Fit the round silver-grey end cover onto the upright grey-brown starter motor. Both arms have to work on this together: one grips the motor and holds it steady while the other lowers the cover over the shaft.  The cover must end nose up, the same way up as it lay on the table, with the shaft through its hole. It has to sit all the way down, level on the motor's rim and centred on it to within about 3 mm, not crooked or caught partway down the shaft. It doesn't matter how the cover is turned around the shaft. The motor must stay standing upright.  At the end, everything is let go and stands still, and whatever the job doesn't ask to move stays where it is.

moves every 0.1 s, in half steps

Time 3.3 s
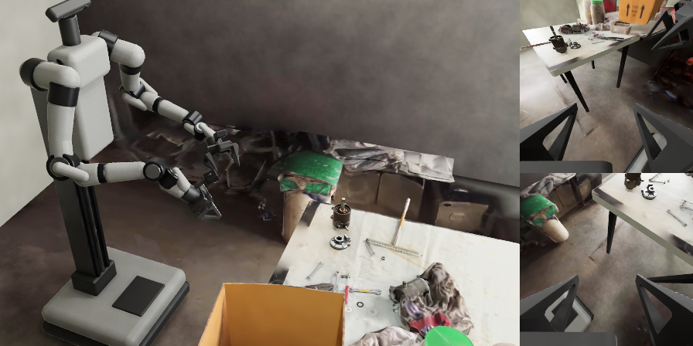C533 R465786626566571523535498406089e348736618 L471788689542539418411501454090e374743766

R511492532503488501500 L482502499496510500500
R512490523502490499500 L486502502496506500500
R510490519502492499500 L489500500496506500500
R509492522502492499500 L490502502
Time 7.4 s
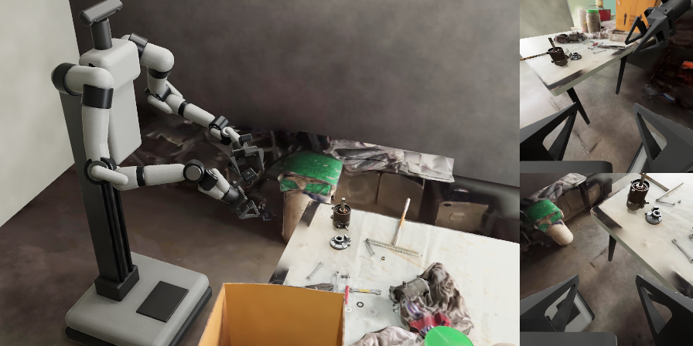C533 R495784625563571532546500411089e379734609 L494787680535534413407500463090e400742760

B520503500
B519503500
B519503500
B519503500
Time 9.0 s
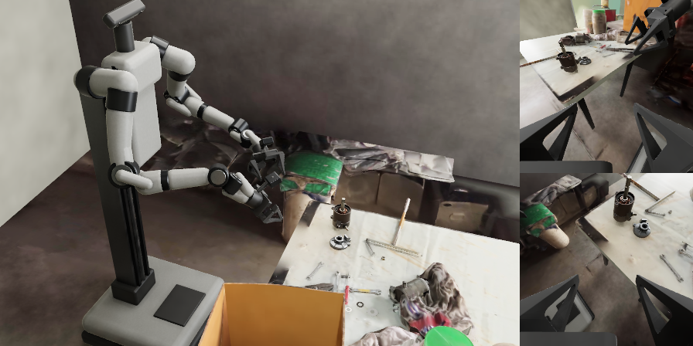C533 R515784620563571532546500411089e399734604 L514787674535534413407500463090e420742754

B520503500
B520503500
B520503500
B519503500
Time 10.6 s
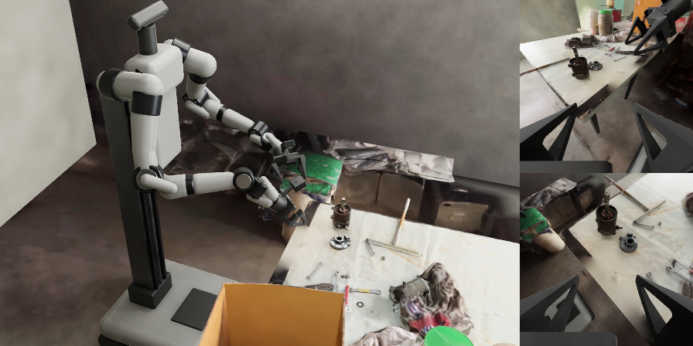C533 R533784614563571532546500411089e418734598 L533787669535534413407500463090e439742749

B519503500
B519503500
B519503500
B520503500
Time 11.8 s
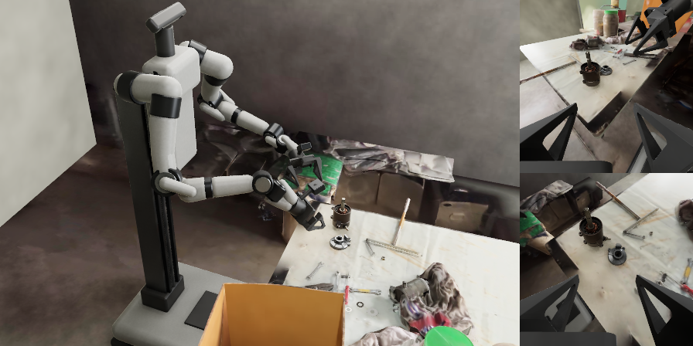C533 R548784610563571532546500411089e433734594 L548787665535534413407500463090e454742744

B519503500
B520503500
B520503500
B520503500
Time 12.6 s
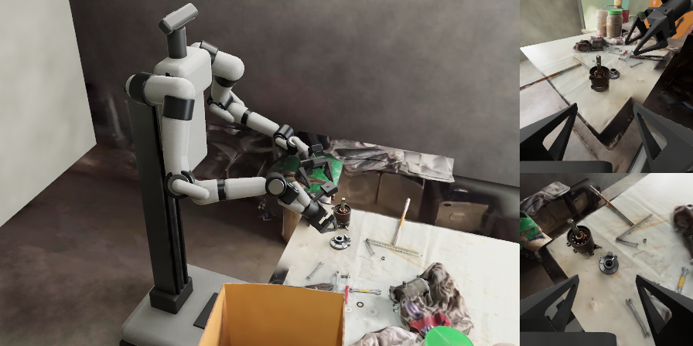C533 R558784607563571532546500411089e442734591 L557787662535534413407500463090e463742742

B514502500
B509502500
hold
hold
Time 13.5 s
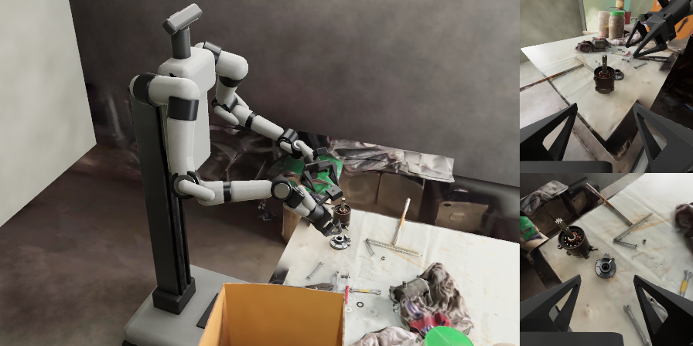C533 R562789607562571532545501411079e447735592 L562791659535531412407500463090e468744737

R523544519499500498486 L524518444484500494500
R522538517499500498494 L525514451486500493500
R515516509 L517502469491500495500
R515510505499500498486 L513502475492500497500
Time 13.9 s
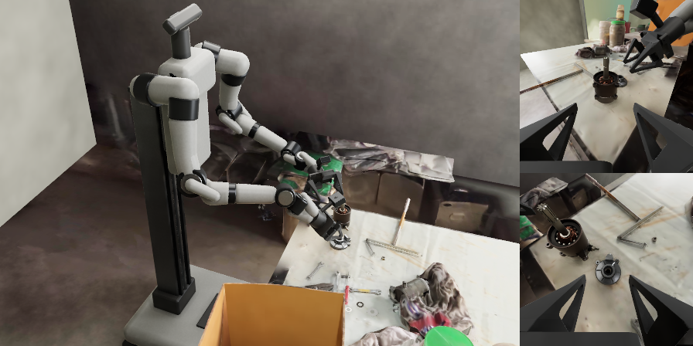C533 R565796610562571533546501411064e451736597 L566794652537522410407500462090e472747728

R517514504499502498486 L510506472492500497500
R513518505500502500494 L509510470493502499500
R510512504 L506506474493502499500
R509510501 L509502479495500498500
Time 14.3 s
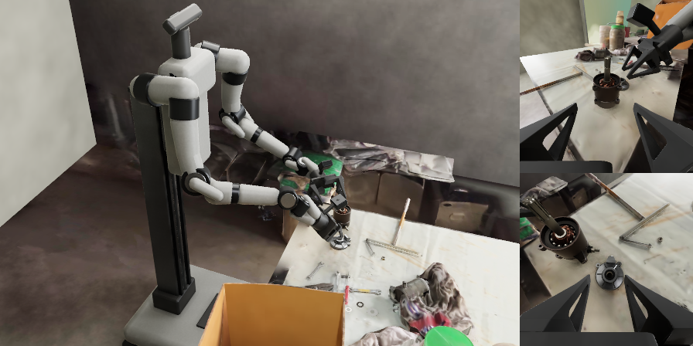C533 R566800612562572533546502411053e453736599 L568796649537518409408499462090e476747723

R512506502 L507502480495500498500
R512506502 L505502481
R511506500 L505504481495502498500
R510506498 L505502481
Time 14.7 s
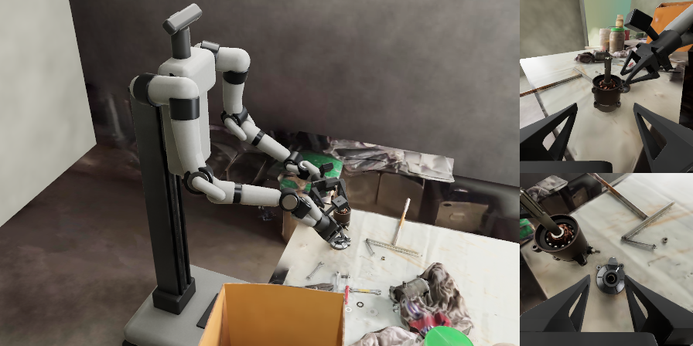C533 R567802613561571533546502411053e455736600 L569797646537515408407499462090e478748719

R508500494 L505500485
R506496493 L503494492
R505494491 L502496495
R506494493 L500498494
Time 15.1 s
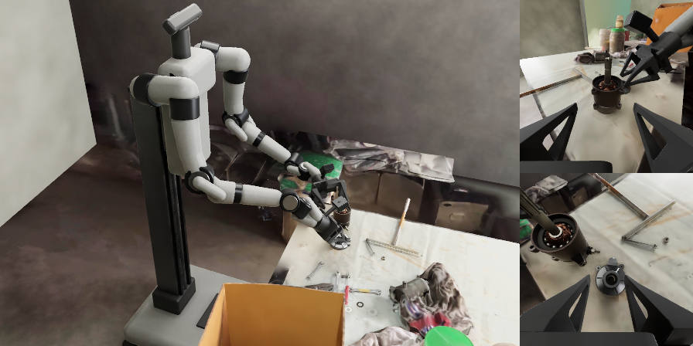C533 R568803613561572533546502411053e456736601 L569797645537514408407499462090e478748718

R506496493 L498498494
R504496494 L500498496
R502496495 L500498496
R500498496 L498498496
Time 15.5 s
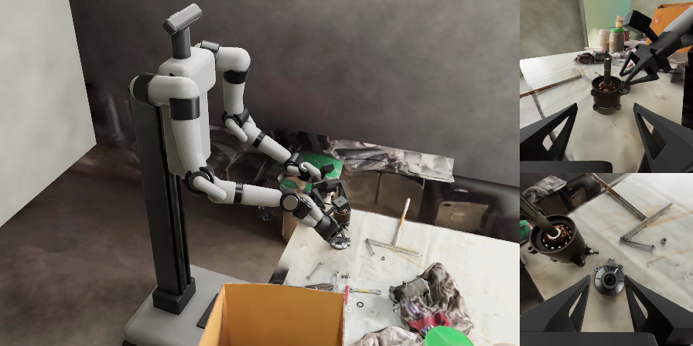C533 R568803613562571533546501411053e456736601 L569797645537514408407499463090e479748718

hold
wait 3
R502502499 L503502488
R504506498 L508502477
R504510498499500498496 L512498467
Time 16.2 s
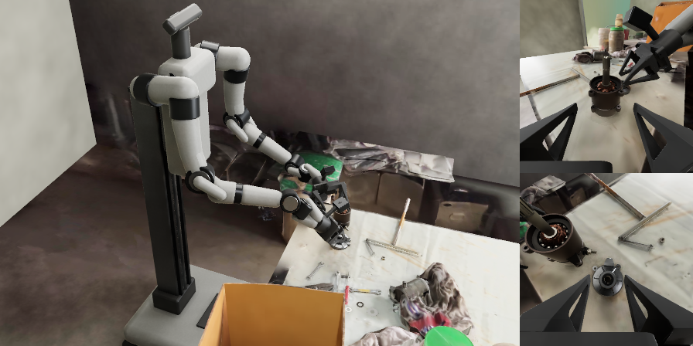C533 R569803612563571532545501411053e456736601 L570798642536515408407499463090e480748716

R504510500 L511494465
R505506502 L512496471
R503506501 L510498478
R503502503 L510498483
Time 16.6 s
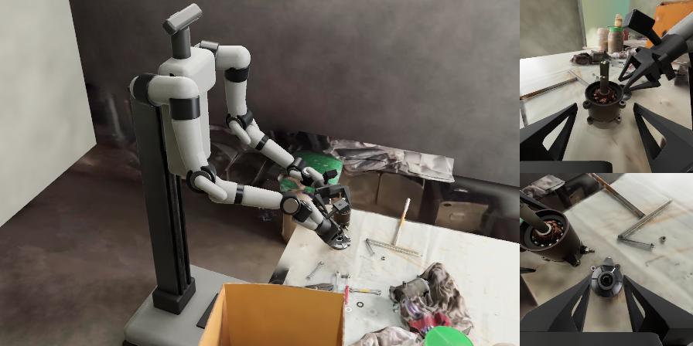C533 R569805611563571532545500411049e457736602 L571798637536515408407499463090e483747712

R503502503 L508496488
R503506503500498500493 L507496486499498498484
R503508503500498500493 L507500486499498498484
R502510504 L506500484499498498493
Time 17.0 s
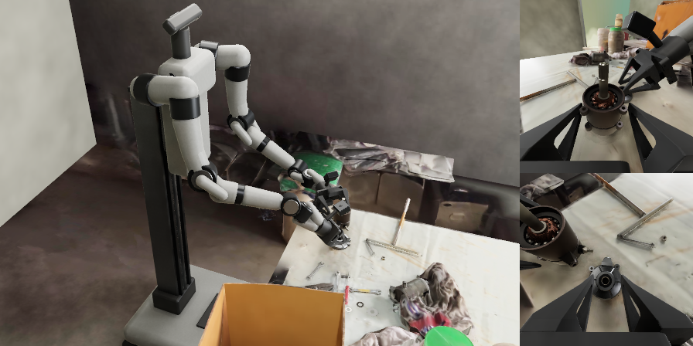C533 R570806611563571532545500411042e458735602 L572799635536514408407500463073e484747709

R502508506 L508496488
R502504504501498502474 L508496494500498500475
R502498504500498500474 L506496500500498500474
R502498504502498499488 L502500499500500500487
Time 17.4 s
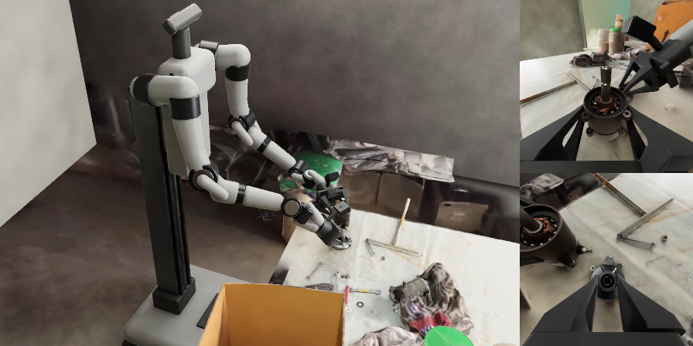C533 R570807611563571531545499411029e459735603 L573798634537514408407500463060e485746708

R500502504503500501488 L502500499500500500489
R499500503501500502488 L502500499500500500489
R498500505 L502500499500500500489
R498502505
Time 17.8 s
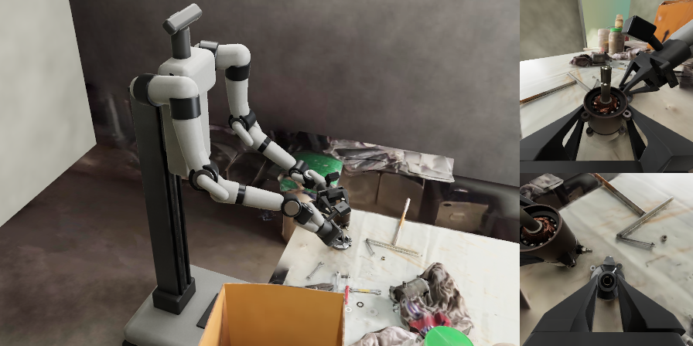C533 R570807611563571531545500411029e459735603 L573798634537514408407500463060e485746708

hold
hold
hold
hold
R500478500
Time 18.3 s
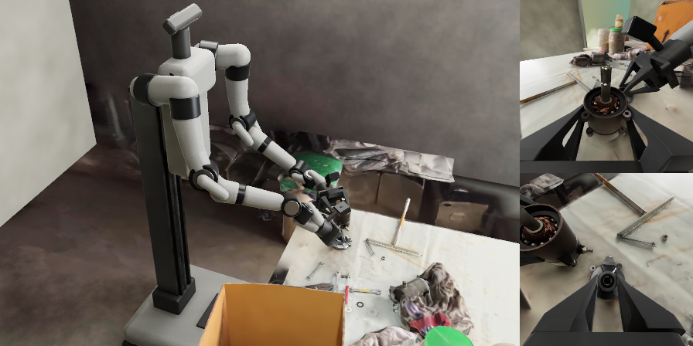C533 R570806611562572531545500411029e459735602 L573798634537514408407500463060e485746708

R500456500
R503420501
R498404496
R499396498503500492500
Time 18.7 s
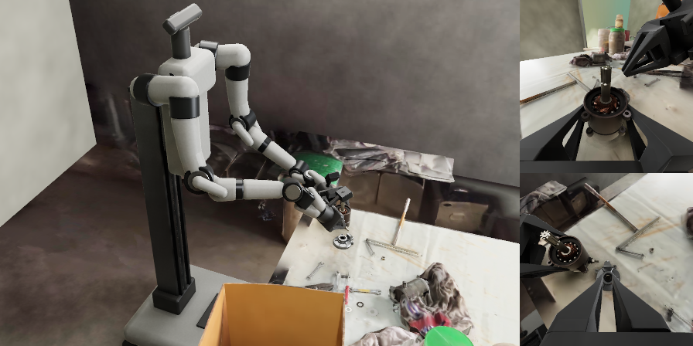C533 R571789613563570532545500411015e455735598 L573798634537514408407500463060e485746708

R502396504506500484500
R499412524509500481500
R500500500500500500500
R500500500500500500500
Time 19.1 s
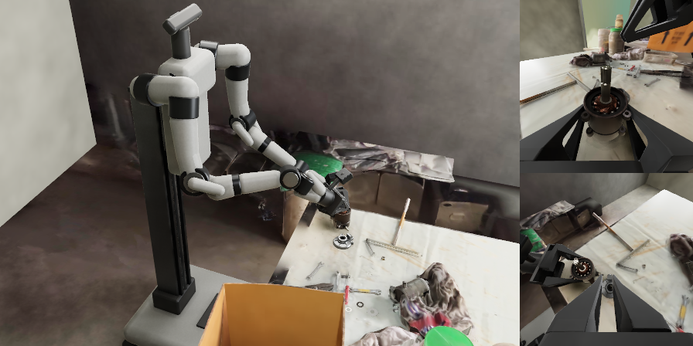C533 R572778615568564535546500411015e453735596 L573798634537514408407500463060e485746708

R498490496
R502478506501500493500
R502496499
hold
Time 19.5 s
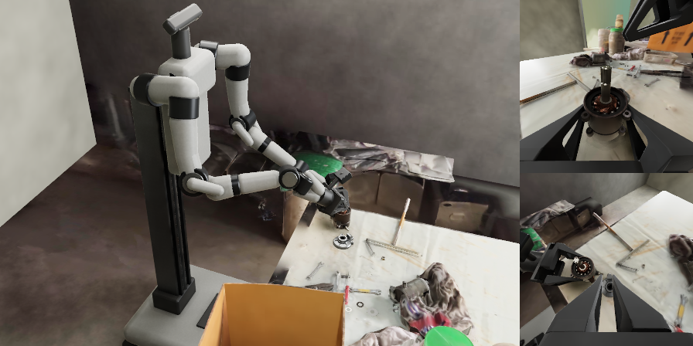C533 R571776616569563536547499412015e452735596 L573798634537514408407500463060e485746708

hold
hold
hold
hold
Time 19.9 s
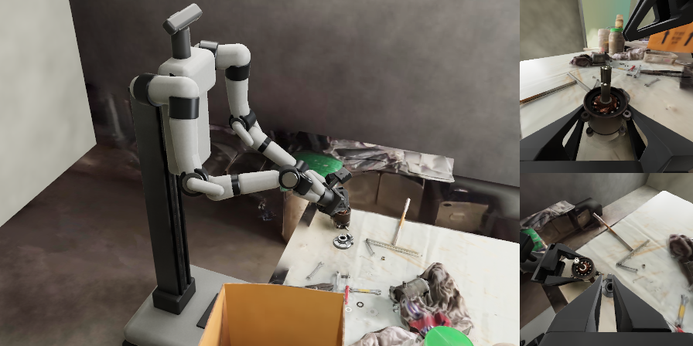C533 R572776616569563536547499412015e452735596 L573798634537514408407500463060e485746708

R501520497499500503508
R500540496498500505508
R499562492497500508520
R503566492496500506516
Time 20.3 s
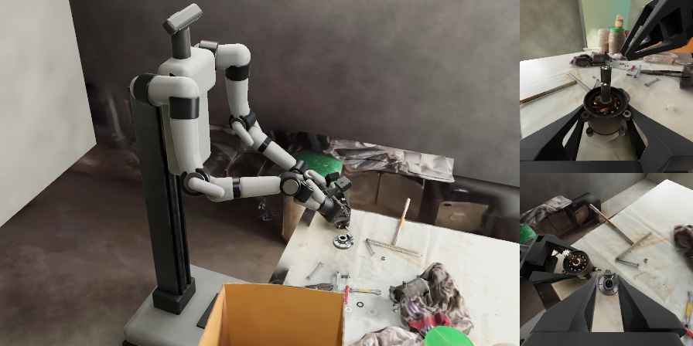C533 R571783614567565535546500411030e453735597 L573798634537514408407500463060e485746708

R502562495496500506508
R503534501
R505524502497498503516
R504526500497498503516
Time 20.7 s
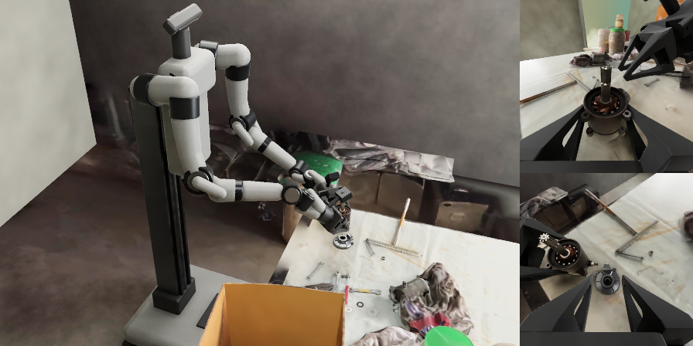C533 R571794612565568533545500411049e456735599 L573798634537514408407500463060e485746708

R502528499497498503508
R501524502
R501518502499498503500
R503512501
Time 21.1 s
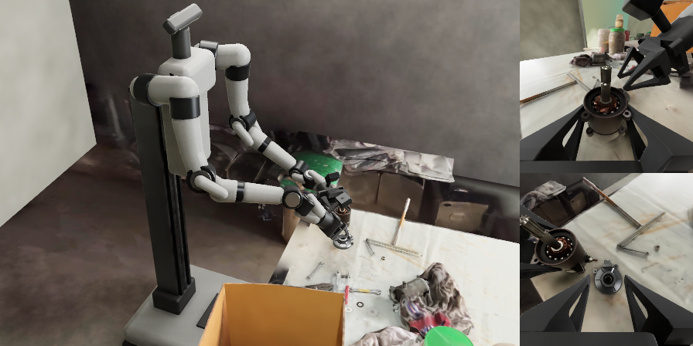C533 R571799613564570532545500411053e457735601 L573798634537514408407500463060e485746708

R504510498
R504512498499498503500
R502512499
R504508500
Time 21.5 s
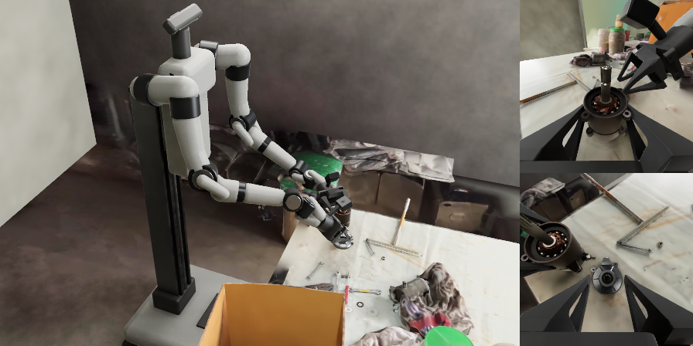C533 R571802612563571532545501411053e459735602 L573798634537514408407500463060e485746708

R504502500
hold
R503496501
R503496501
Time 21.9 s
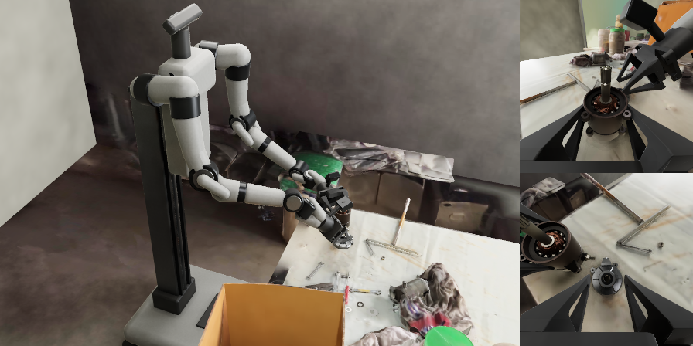C533 R571802612563571532545501411053e459735602 L573798634537514408407500463060e485746708

hold
hold
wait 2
R501504502
R503508501
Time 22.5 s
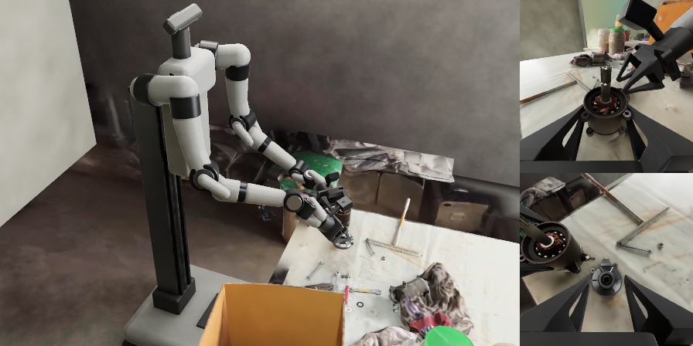C533 R572802612563571532545500411053e459735602 L573798634537514408407500463060e485746708

R504512505498500501500
R504512505
R507508506
R505508502500500500489
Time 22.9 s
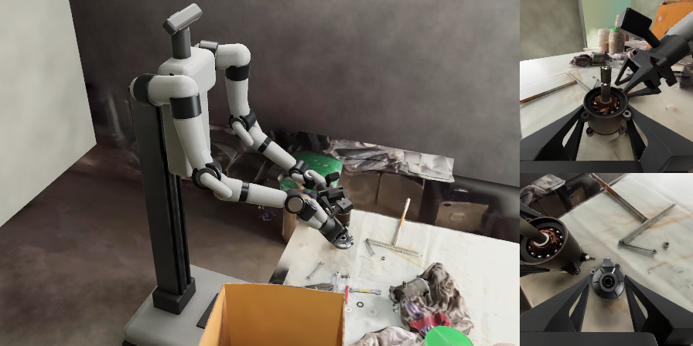C533 R572805613562571532546500411050e461734604 L573798634537514408407500463060e485746708

R504512498500500500489
R503512501500500500495
R501506502500500500475
R501500502500500500475
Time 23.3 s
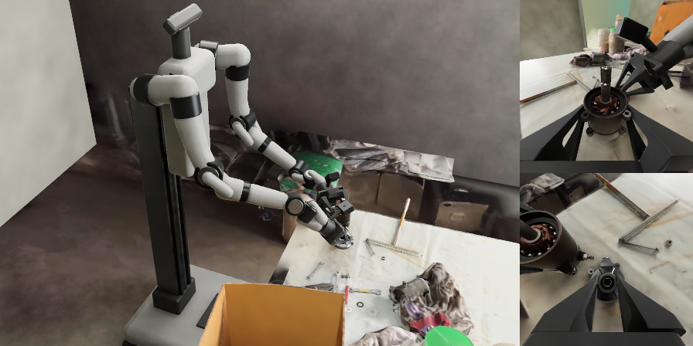C533 R573807613562572532546500411029e463734604 L573798634537514408407500463060e485746708

R502498499500500500487
R502498499500500500488
R502498499500500500488
R501498502500500500488
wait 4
R500478500
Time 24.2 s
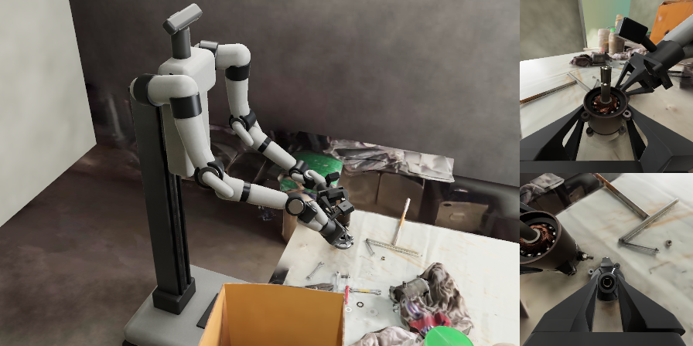C533 R573807613562572532546500411029e462734604 L573798634537514408407500463060e485746708

R500458500
R502422499
R494410496
R497398497501500493490
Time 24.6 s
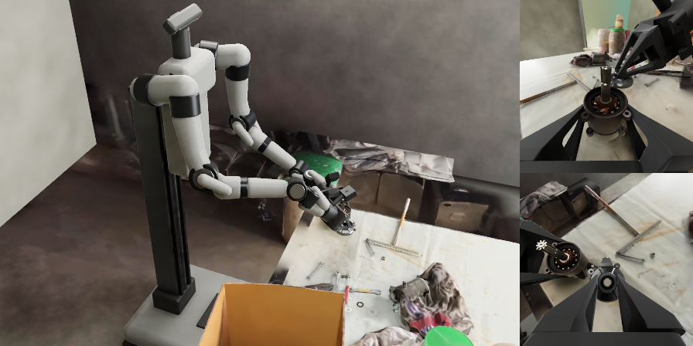C533 R574790614563570533546500411029e459734600 L573798634537514408407500463060e485746708

R497398499503500488490
R495412519508500484490
R494426537513502479490
R494466552513502484490
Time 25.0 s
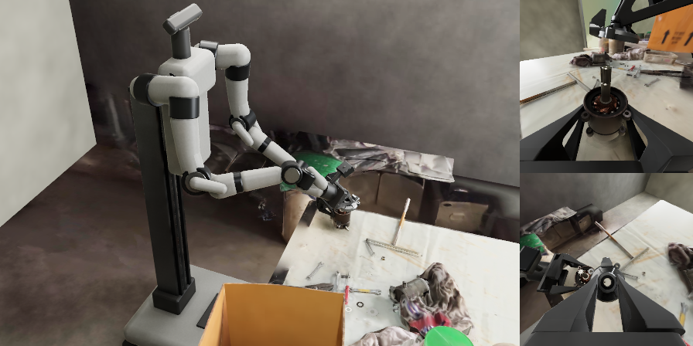C533 R575771620572559537547499412029e454735598 L573798634537514408407500463060e485746708

R495496550507502491490
R498506546504502494490
R502498547506500493490
R504492531503500492490
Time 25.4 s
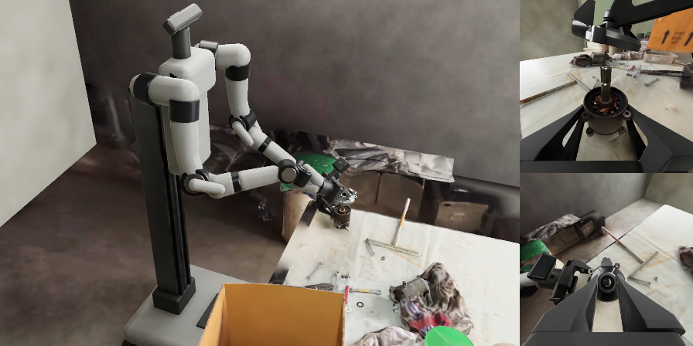C533 R574772628574555539546501411029e452738601 L573798634537514408407500463060e485746708

R502500521500502494490
R498506516
R495510519
R497510512
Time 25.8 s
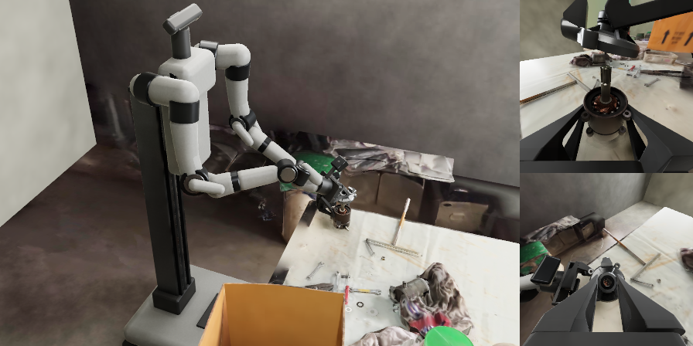C533 R574773631575554539546500411029e451739603 L573798634537514408407500463060e485746708

R498508512
R497508514501500497490
R497510512
R496510506
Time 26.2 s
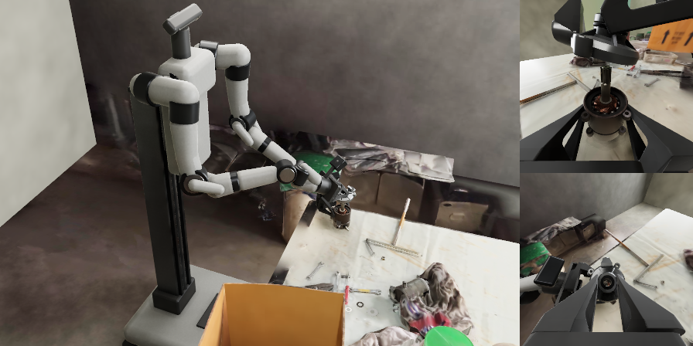C533 R573774633575553540546501411029e451740604 L573798634537514408407500463060e485746708

R499504503
hold
hold
R497506503
R494512507
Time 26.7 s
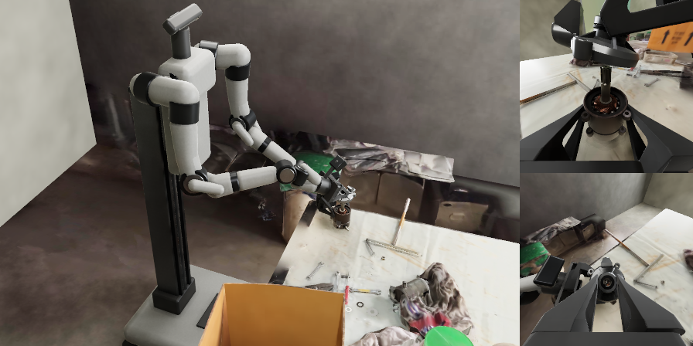C533 R573774634576552539546500411029e451740604 L573798634537514408407500463060e485746708

R494512507
R496512502
R499510498
R502510499
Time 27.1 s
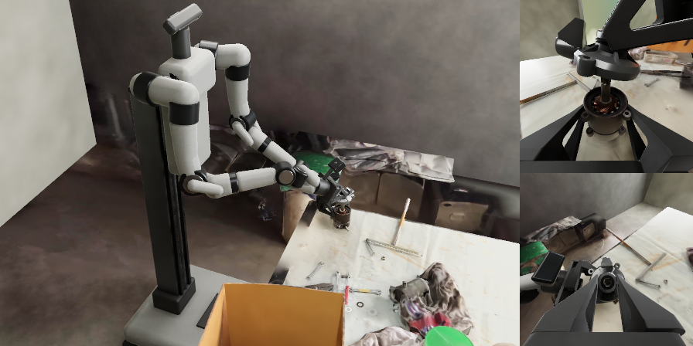C533 R573776634575553539546500411029e450741605 L573798634537514408407500463060e485746708

R503510501
R503510501
R501510502
R501506502
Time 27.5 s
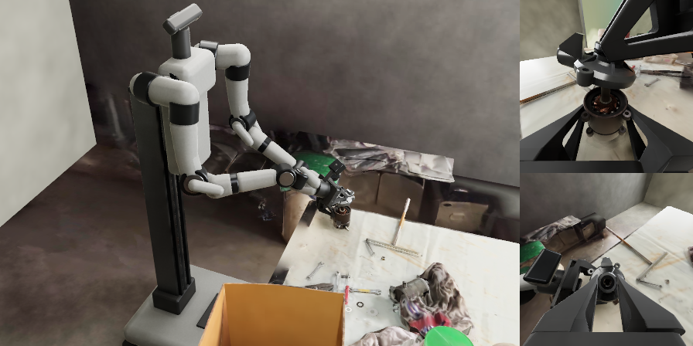C533 R573778635575553539546500411029e451741605 L573798634537514408407500463060e485746708

hold
hold
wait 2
R502508499494500511490
R502516499488500523490
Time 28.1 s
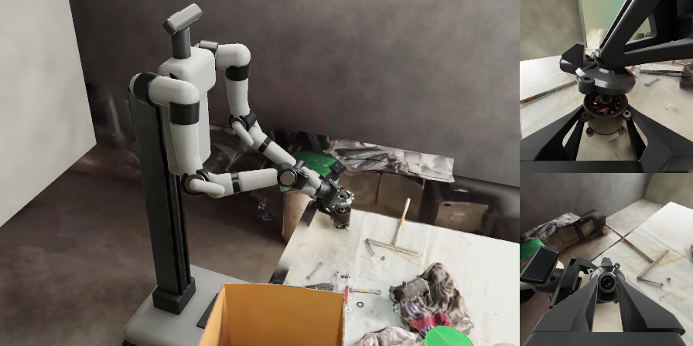C533 R573780635573557538546500411029e452740606 L573798634537514408407500463060e485746708

R505520502486500528490
R504524500487500525490
R503514501491500515490
R502510499496500506490
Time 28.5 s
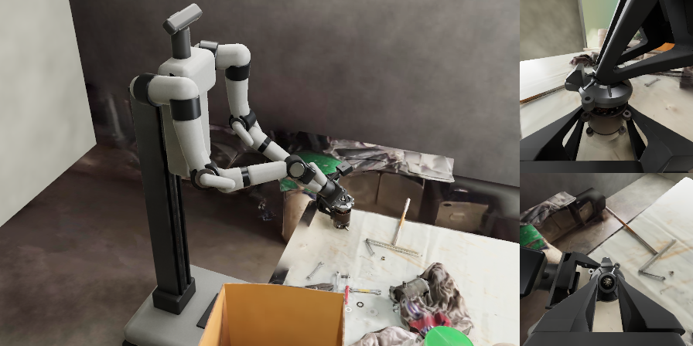C533 R574783635564569533546500411029e459737606 L573798634537514408407500463060e485746708

R499514498498500505490
R497520499498500505490
R500514500
R501512502
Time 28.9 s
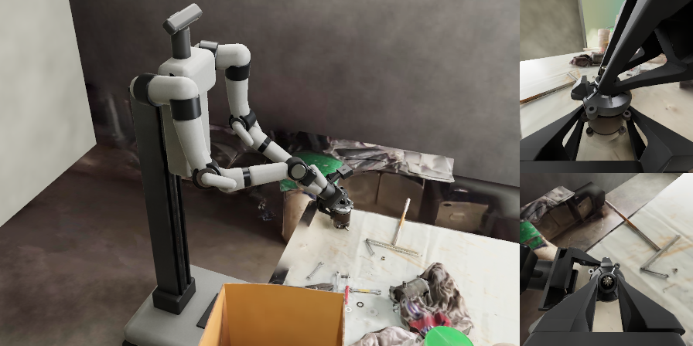C533 R573787635563571532546500411029e460736607 L573798634537514408407500463060e485746708

R500512500
R500508500
hold
hold
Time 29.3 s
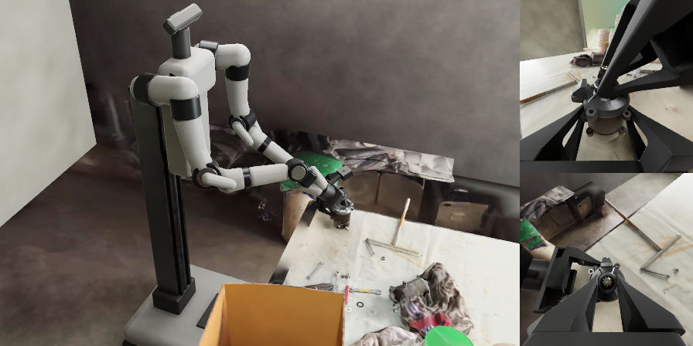C533 R574788635563571532546500411029e460736607 L573798634537514408407500463060e485746708

hold
hold
R500502500501500502520 L500500500500500500519
R500502500501500502520 L500500500500500500519
R498502501499500503515 L498500501500500500514
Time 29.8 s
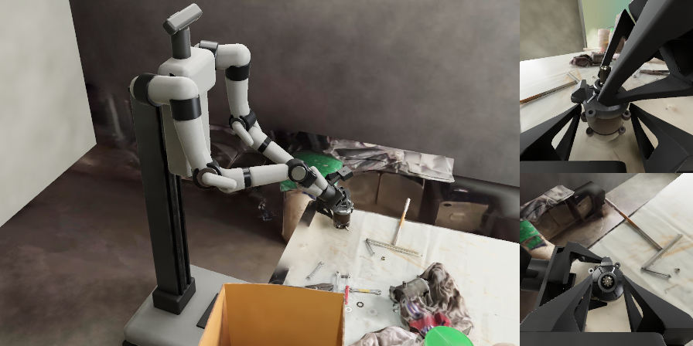C533 R574788635563571532546500411047e460736607 L573798634537514408407500463077e485746708

hold
hold
hold
hold
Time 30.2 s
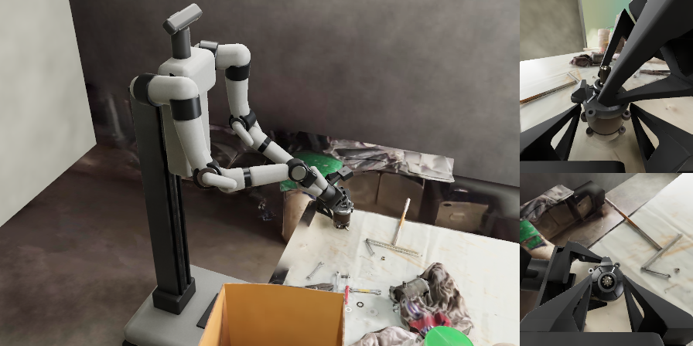C533 R574788635562571532546500411048e460736607 L573798634537514408407500463077e485746708

R494484496 L495498515500500500510
R489470494 L490494528500500500510
R484452494 L482494545501500502506
R477456492 L474496548
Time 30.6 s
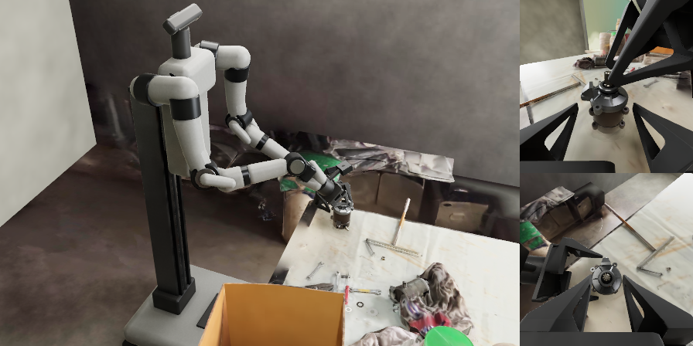C533 R572781634563571531545499411048e459736605 L572794639538512408408501462087e481747713

R479462491 L474496541
R487482495 L483500522
R482468493 L489472515
R474446489 L491440515
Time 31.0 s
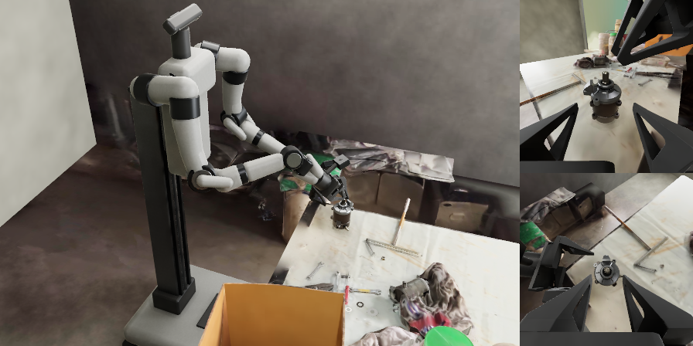C533 R568774632562572532546500411048e457736602 L569789643537513408407500463087e476748720

R484458492 L493458514
R494488496 L495496509
R496506495 L494516507
R495506498 L498510505
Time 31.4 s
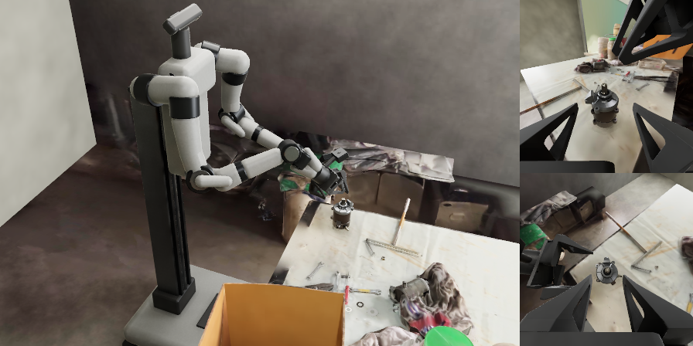C533 R568769632563571532546499411048e456735600 L568785644536512408407501464087e475747724

R495506498 L500506504
R495506498 L500506504
R497504499 L499506503
L501504502
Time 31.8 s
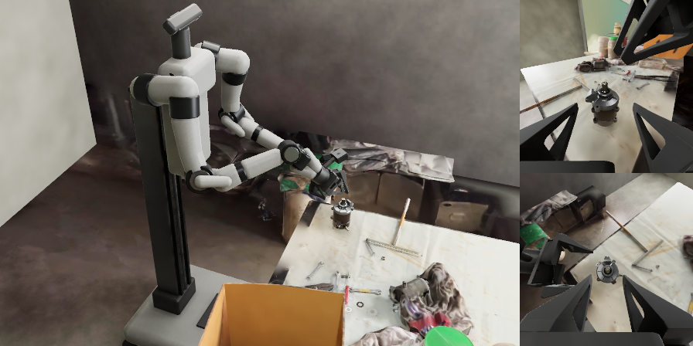C533 R567770632562571532546499411048e456735600 L568786644536513408407501463087e475747724

hold
hold
hold
hold
